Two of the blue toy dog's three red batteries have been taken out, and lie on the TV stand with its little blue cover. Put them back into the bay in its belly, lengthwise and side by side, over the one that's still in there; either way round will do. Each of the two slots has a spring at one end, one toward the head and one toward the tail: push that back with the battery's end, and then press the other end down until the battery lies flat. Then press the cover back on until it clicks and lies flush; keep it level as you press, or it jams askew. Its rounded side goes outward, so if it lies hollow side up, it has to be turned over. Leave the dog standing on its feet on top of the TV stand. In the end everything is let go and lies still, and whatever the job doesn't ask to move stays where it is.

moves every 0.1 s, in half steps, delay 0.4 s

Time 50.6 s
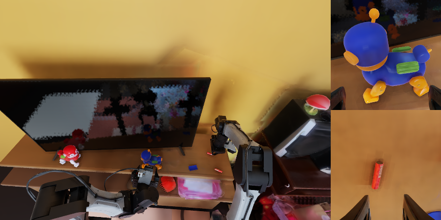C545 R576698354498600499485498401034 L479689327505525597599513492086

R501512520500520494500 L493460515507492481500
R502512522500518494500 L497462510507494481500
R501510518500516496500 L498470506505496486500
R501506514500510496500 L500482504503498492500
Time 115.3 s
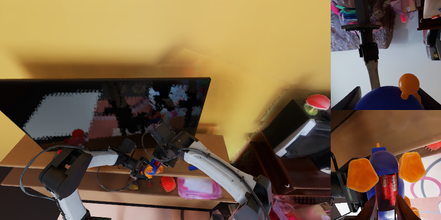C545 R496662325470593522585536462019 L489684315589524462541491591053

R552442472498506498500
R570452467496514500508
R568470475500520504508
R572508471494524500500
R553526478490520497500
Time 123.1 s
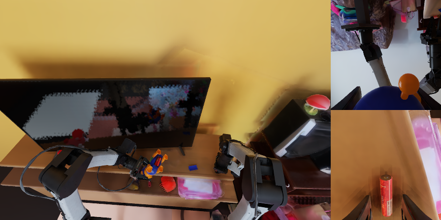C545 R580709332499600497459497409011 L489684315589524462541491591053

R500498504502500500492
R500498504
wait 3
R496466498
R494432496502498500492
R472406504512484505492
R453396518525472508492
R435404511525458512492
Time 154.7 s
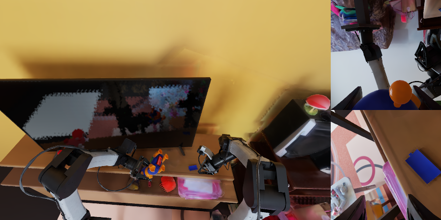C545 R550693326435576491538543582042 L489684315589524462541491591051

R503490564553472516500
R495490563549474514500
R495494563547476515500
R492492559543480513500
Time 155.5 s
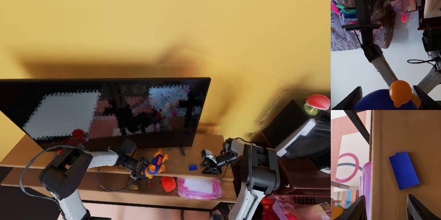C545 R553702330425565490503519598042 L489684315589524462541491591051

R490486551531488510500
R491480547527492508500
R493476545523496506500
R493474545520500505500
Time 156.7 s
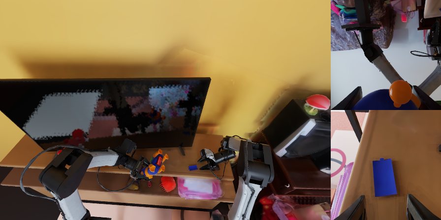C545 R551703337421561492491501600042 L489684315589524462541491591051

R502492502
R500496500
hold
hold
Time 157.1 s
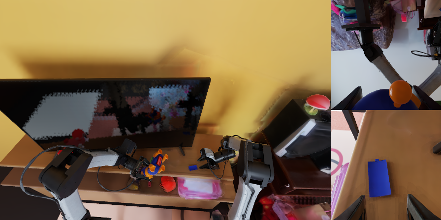C545 R551702338421561494491499600042 L489684315589524462541491591051

hold
hold
hold
hold
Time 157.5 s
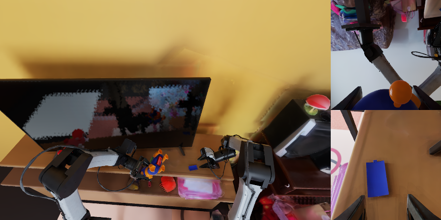C545 R551702339421562495492498600042 L489684315589524462541491591051

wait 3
R497504492
R495506486
R495508482498498500500
R493508480
R491514487
R489518491
R490520495
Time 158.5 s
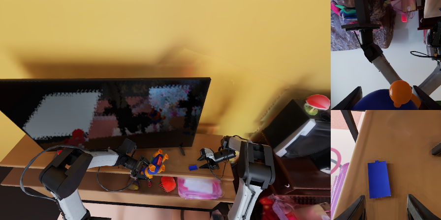C545 R551702337422562494492498600042 L489684315589524462541491591051

R492518495
R492520495
R491522493494502502500
R491524493494502502500
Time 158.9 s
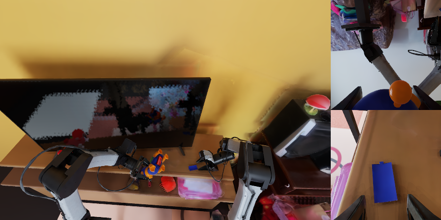C545 R550704336422562495491497600042 L489684315589524462541491591051

R491524491492502503500
R493520492492500503500
R493516490490500505500
R495516492490500505500
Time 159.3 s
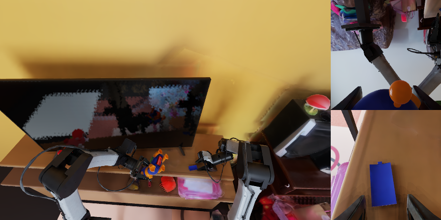C545 R548706336422563496491495599042 L489684315589524462541491591051

R497516492492502505500
R497516492492502503500
R497516492490502503500
R497514492492500503500
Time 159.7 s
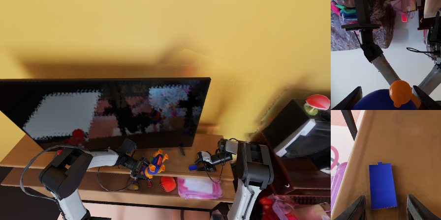C545 R548707336422563496491495599042 L489684315589524462541491591051

R498510494
R502508496
R502508496
R504508498
R504508498
R504508498
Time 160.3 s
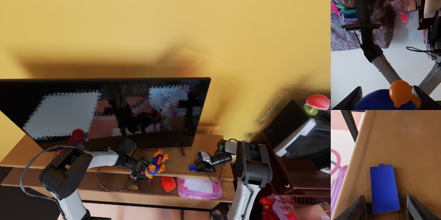C545 R547708336421561495492498600042 L489684315589524462541491591051

R504506498
R504506498
R504506498
R504504500
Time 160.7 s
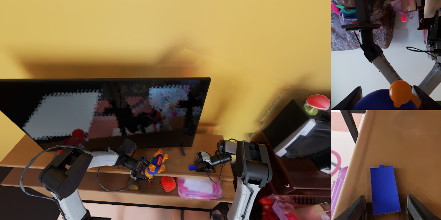C545 R547708336420560494492499600042 L489684315589524462541491591051

R504504500
R504504498
R504504498
R504504498
R504504498
R504504498
R502504498
R502504500
R502504498500500498495
R502504498500500498495
R502504498500500498494
R502504498500500498494
R502504498500500498494
R502504498500500498494
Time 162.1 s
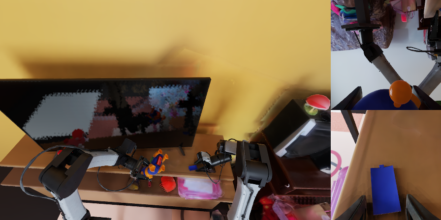C545 R547708335420560494492499600038 L489684315589524462541491591051

R502504498500500498494
R502504498500500498494
R502504498498500498494
R502504498498500498494
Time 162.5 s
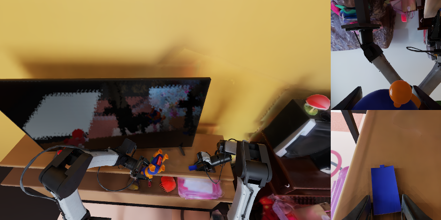C545 R547708335420560494492499600030 L489684315589524462541491591051

R502504500500500498495
R502504500500500498495
R502504500500500498507
R502504500
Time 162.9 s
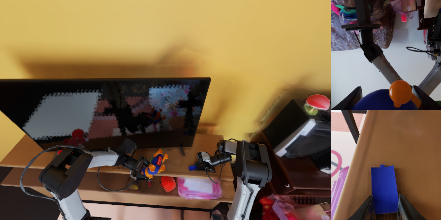C545 R547708335420560494492499600025 L489684315589524462541491591051

R502504498
R502504498
R502504498
R502504498
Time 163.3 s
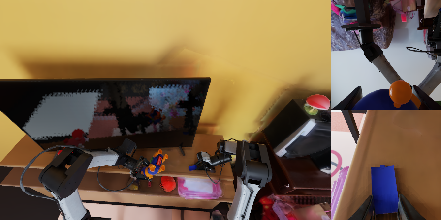C545 R547708335420560494492499600025 L489684315589524462541491591051

R502504498
R502504498
R502504498
R502504498
R502504498
R502504498
R502504498
R502482498
R502460498
R502448506495514492500
R501436518493528490500
R496426524489542491500
R488420523486550497500
R483418519482554501500
R483418519482556503500
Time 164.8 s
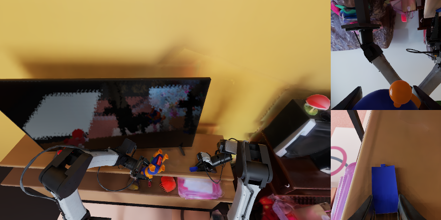C545 R549707334424565492491503600025 L489684315589524462541491591051

R481430515455578509500
R479444510427598519500
R478456504406614527500
R478458504398622530500
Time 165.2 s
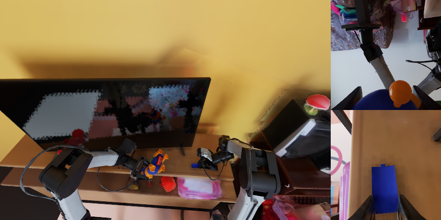C545 R550701336433574501512509599025 L489684315589524462541491591051

R478456506396626530500
R476456506394628530500
R476456506394630530500
R476456506392630530500
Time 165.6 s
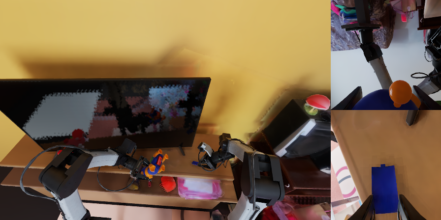C545 R551699338436577505553538576025 L489684315589524462541491591051

R476456506394630530500
R476456506394628530500
R476456506394628530500
R477456508394628530500
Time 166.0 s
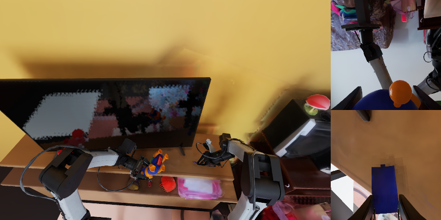C545 R551700338437578504578563494025 L489684315589524462541491591051

R477456508394630530500
R477454508394630530500
R482468505422598528500
R488484505452566526500
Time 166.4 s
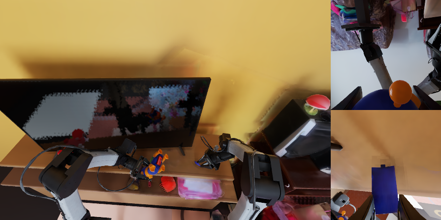C545 R552700338437578503548542423025 L489684315589524462541491591051

R496492504478538522500
R500496502490522521500
R506496500495514518500
R510500497497510514500
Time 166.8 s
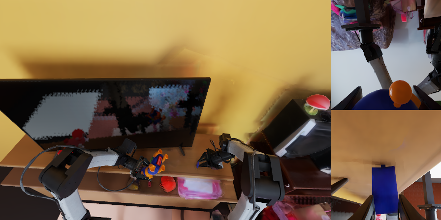C545 R552701337437577503503506400025 L489684315589524462541491591051

R514502497499506510500
R516504497498504506500
R514504495
R518508497
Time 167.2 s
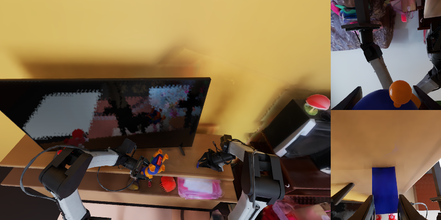C545 R553702338433574505492499400025 L489684315589524462541491591051

R522510496500504498500
R524512496
R524512494498504496500
R521512492496504496500
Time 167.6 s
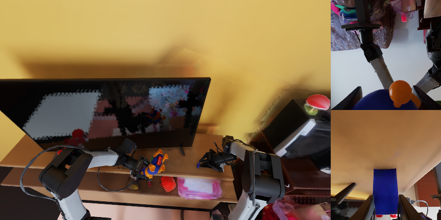C545 R554702338431572506491500400025 L489684315589524462541491591051

R518510495496504496500
R516510495498504496500
R516510495498504496500
R516510493496504496500
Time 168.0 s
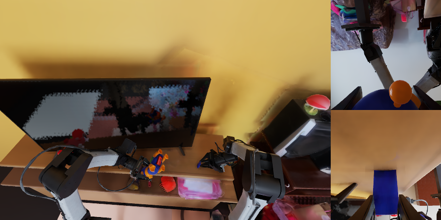C545 R555702338431572506491500400025 L489684315589524462541491591051

R516510493496504496500
R514510493496502496500
R512510493496502496500
R512510495
R512510495498502496500
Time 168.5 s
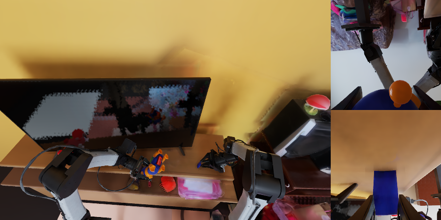C545 R555702338431572507491500400025 L489684315589524462541491591051

R512510495498502496500
R512510495498502496500
R512508495496502496500
R512510493496502496500
R512510495498502494500
R512510495498502494500
R512508495496502496500
R510510497496502496500
R508510505498502494500
R516516503497502488500
R522520500495502484500
R528526498494502472500
R534532497493502460500
R534532497493504460500
R534534497493504454500
R530534498490504453500
R518522495493502462500
R510514495493502464500
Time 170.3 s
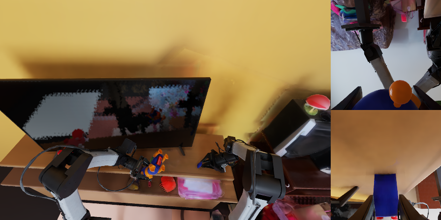C545 R558703338436577506491500400025 L489684315589524462541491591051

R504508498495504464500
R500502498498504472500
R500500498499506484500
R498500498500506494500
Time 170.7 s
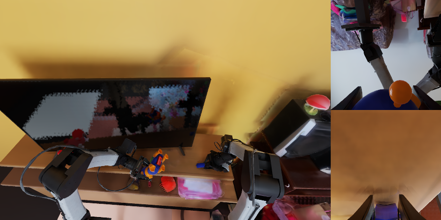C545 R563709337457590502491498400025 L489684315589524462541491591051

R498500498500506498500
R498500498500506498500
R498500498500506498500
R498500498500506498500
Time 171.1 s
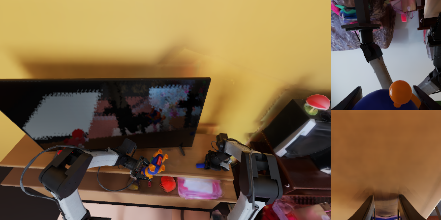C545 R563710337467594501492498400025 L489684315589524462541491591051

R498500498500506500500
hold
hold
hold
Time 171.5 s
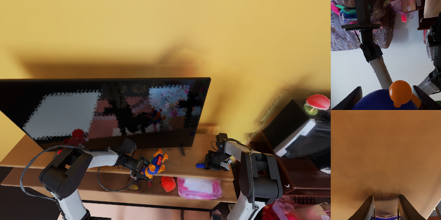C545 R563710337467594501492498400025 L489684315589524462541491591051

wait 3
R498500498500506500523
R498500498500506500523
R496500498500506500512
R494500496
R494500494
R494500494
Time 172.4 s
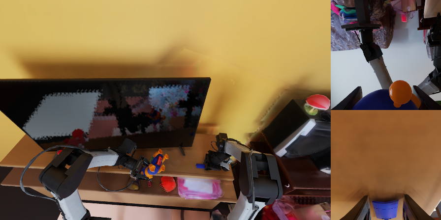C545 R564710338469595502491499400046 L489684315589524462541491591051

R494484494
R494468494
R488466499497504492500
R480464503499504480500
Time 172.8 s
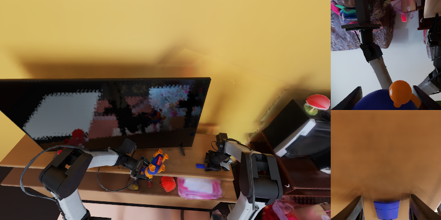C545 R564710338469595502491499400047 L489684315589524462541491591051

R473462512502502476500
R469460516504504476500
R473458520507506483500
R474456524509506485500
R472456524509506485500
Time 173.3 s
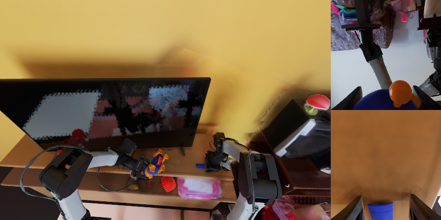C545 R564709335483598496491494401047 L489684315589524462541491591051

R470460522509504487500
R474466522508506497500
R479472518506506506500
R479474516507506512500
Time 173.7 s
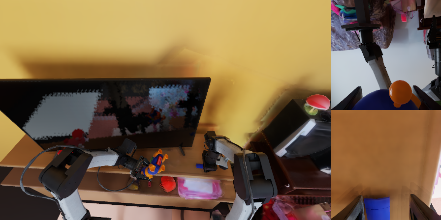C545 R562708335499600494491494401047 L489684315589524462541491591051

R475476514505504514500
R473478514505502516500
R473480512505502516500
R476486506503500514500
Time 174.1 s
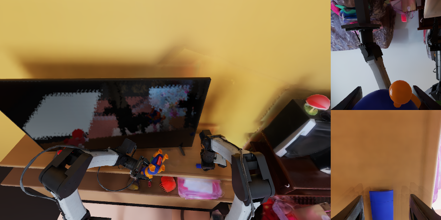C545 R563706336507600496490496401047 L489684315589524462541491591051

R482488503503500510500
R486490503502500506500
R492490503
R496490502
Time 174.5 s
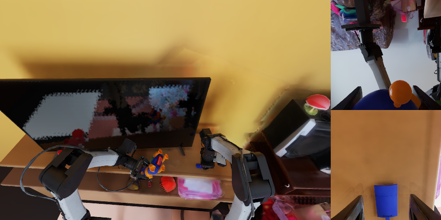C545 R561705338503600497488497401047 L489684315589524462541491591051

R500492502
R502496502
hold
hold
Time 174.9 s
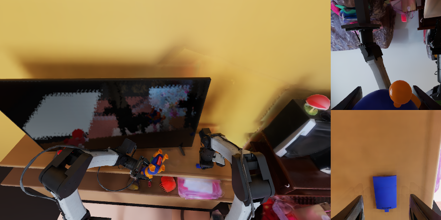C545 R559704338500600497488497401047 L489684315589524462541491591051

hold
R498504500500498500500
R494506500
R490510501500496500500
R488512501
R494522498
R498528498
R500534494
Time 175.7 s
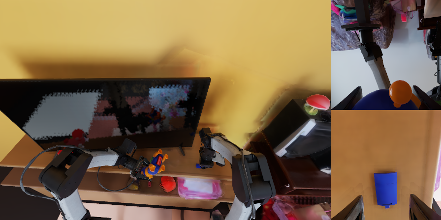C545 R558703338500600498489498401047 L489684315589524462541491591051

R501538488494500498500
R503544482492498499500
R505548480490500499500
R504550478488500497500
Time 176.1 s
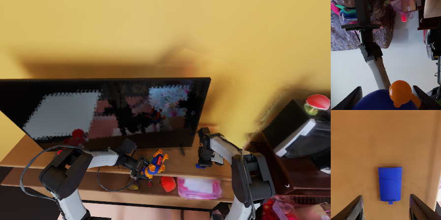C545 R557703340500600501490501400047 L489684315589524462541491591051

R504548478488500497500
R504544478488498497500
R504538478488500497500
R505536480490500499500
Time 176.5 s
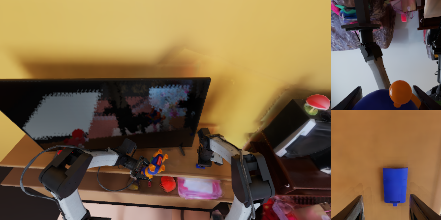C545 R557705341499600503490502400047 L489684315589524462541491591051

R505534480490500499500
R504534478490500497500
R503528482490500499500
R501516490
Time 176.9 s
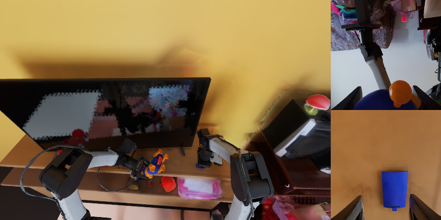C545 R557706340500600502490502400047 L489684315589524462541491591051

R500506498
R500506498
R500506498
R500506498
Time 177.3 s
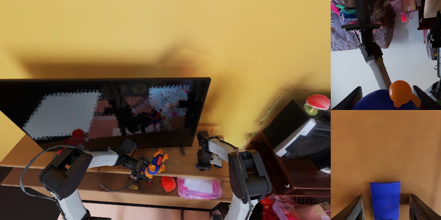C545 R557710338500600498490498400047 L489684315589524462541491591051

R500506498
R500506498
R502506498
R500506498
R500506498
R500506498
R500506498498500500495
R500506498498500500495
R500506496498500500494
R502506496498500500494
R502506494498500500494
R502506494498500500494
R502506494496500498494
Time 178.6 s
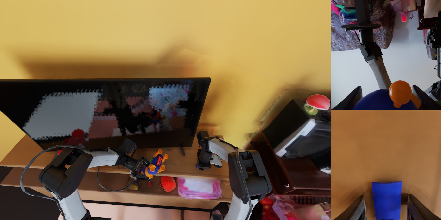C545 R557710338500600498490498400042 L489684315589524462541491591051

R502504494496500498494
R502504494498500500494
R500504496498500500494
R502504494498500500494
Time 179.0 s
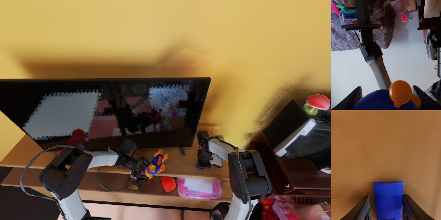C545 R557710339500600499490499400033 L489684315589524462541491591051

R502504494498500500494
R500504496498500500495
R500504494498500500495
R500504496498500500507
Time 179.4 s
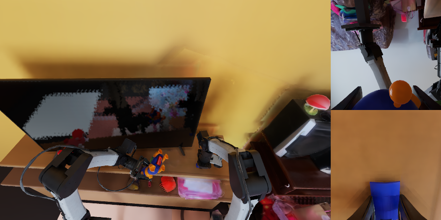C545 R557710339500600499490499400026 L489684315589524462541491591051

R500504496
R502504496
R500504496
R500504496
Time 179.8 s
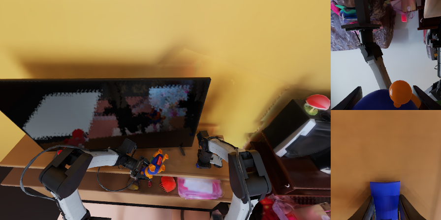C545 R557710339500600499490499400025 L489684315589524462541491591051

R500504496
R500504496
R500504496
R500504496
R500504496
R500504496
R500504496
R500504496
R499472492
R497440490500498500500
R481404491509488507500
R461368515529480516500
R444342528544470525500
R436340525546464529500
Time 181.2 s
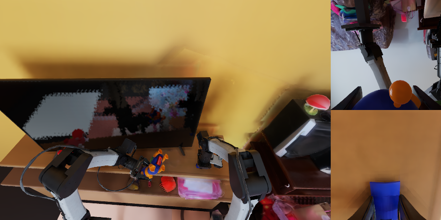C545 R558710336501600495490495401025 L489684315589524462541491591051

R431358511542460527500
R428372503540458527500
R423384496538456525500
R423388492536456525500
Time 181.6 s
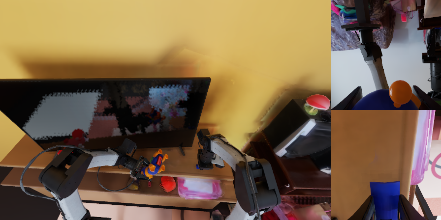C545 R552694332494600500501500400025 L489684315589524462541491591051

R421394486536454525500
R421396484536454525500
R421398484536454525500
R421400484534454526500
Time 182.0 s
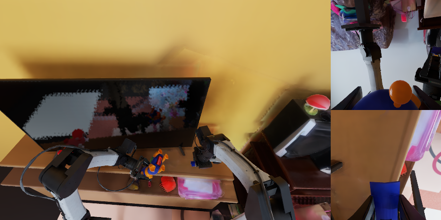C545 R541682330483598510521513403025 L489684315589524462541491591051

R417398488536454527500
R415394492536454529500
R412392497538454531500
R410390499538454531500
